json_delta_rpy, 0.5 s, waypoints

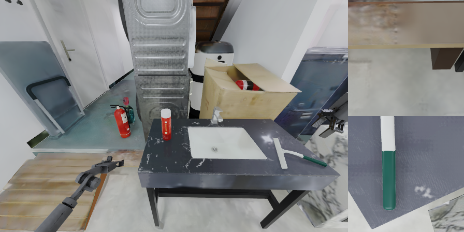R 524 -728 177, 9 17 -98, 88 -47 0, 81. L 617 413 -173, 77 -3 -64, -4 -100 1, 81. Base. Camera 55 -1 560, 85 0 -53, 0 -100 0

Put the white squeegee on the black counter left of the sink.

{"right": {"position": {"x": -40.4, "y": -14.9, "z": -81.7}, "rotation": {"roll": -0.4, "pitch": 0.4, "yaw": -0.9}}, "left": {"position": {"x": 0.0, "y": 0.0, "z": 0.1}}, "base": {"forward": 0.2, "left": 0.7, "turn_left": 0.1}}
